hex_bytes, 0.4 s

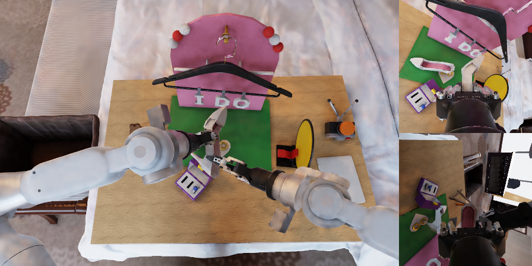R 24 720 240, -73 49 47, -53 -85 5, 64. L 19 735 314, 44 79 43, 84 -54 12, 25. Camera 1077, -2 91 41, 100 2 0

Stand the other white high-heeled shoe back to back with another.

8057FE84D7FD7FC803B7F800800800800800800E52
